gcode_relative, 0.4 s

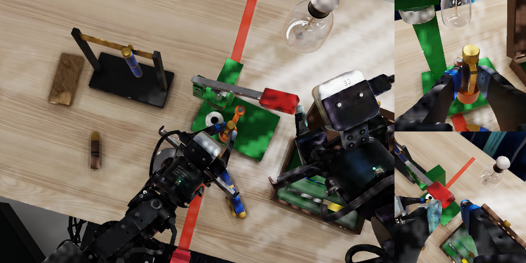R 304 -112 339, 65 42 -64, 63 -77 13, 20. L 308 -29 103, 87 -42 -26, -44 -90 -2, 15. Camera 135 -21 818, 21 6 -98, 27 -96 0

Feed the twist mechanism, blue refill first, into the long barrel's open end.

T1 G91 G1 X-23.4 Y-34.9 Z-39.1 A-4.7 B-1.6 C8.0 S21.2
T2 G91 G1 X1.0 Y-15.9 Z0.0 A0.1 B-0.5 C5.9 S0.0
